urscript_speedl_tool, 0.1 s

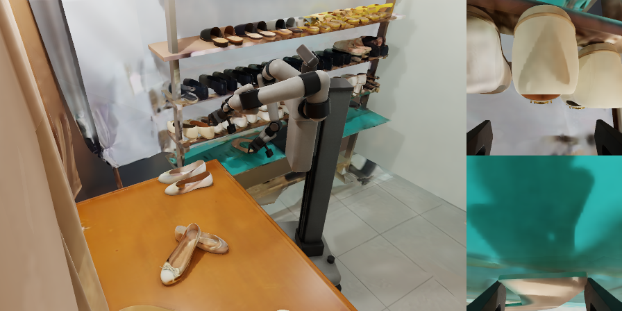R 111 1161 1754, -47 82 31, -56 0 -83, 49. L -103 876 1594, -52 72 45, -66 -1 -75, 64. Camera 1191, 0 56 83, 100 0 0

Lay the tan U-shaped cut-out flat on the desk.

speedl(in_tool([-0.003, 0.014, 0.000, 0.00, 0.00, 0.00]), a=5) # right
rq_move(239) # right
speedl(in_tool([0.000, 0.000, 0.000, 0.00, 0.00, 0.00]), a=5) # left
rq_move(73) # left
